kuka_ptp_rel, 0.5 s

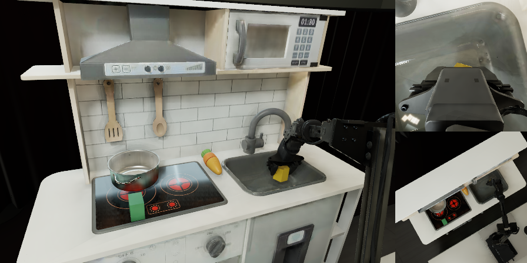R joints -29 17 4 6 46 -15, 368 -188 -16, 37 -11 -92, -29 -96 0, 38. Camera -99 290 356, 84 -39 -39, -41 -91 3

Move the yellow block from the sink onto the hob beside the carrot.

PTP_REL {A1 7.81, A2 -8.91, A3 5.81, A4 -1.92, A5 3.34, A6 5.54}
GRIP(26.6)
